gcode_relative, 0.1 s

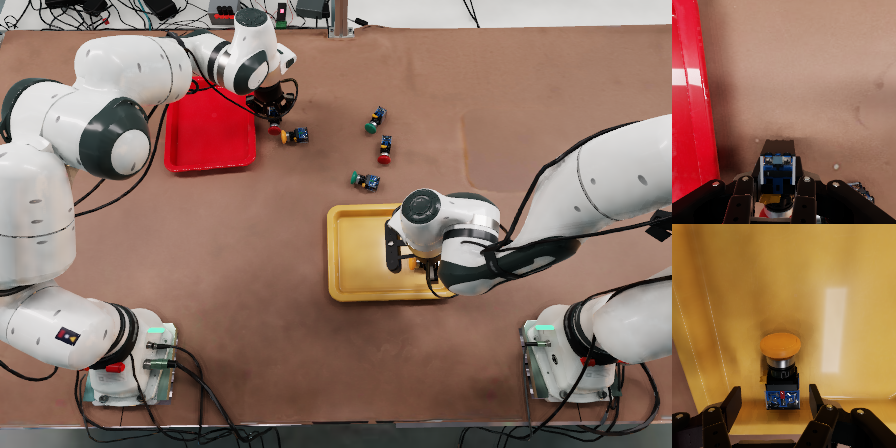R 170 -213 44, -3 -25 -97, 100 0 -3, 68. L 621 208 39, 0 -1 -100, 4 -100 1, 31. Camera -93 27 1032, 35 0 -94, -1 -100 -1

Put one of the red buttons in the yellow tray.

T1 G91 G1 X20.7 Y6.1 Z9.5 A0.9 B0.8 C4.4 S61.7
T2 G91 G1 X-23.9 Y-2.3 Z12.5 A-0.3 B0.1 C-4.0 S0.0
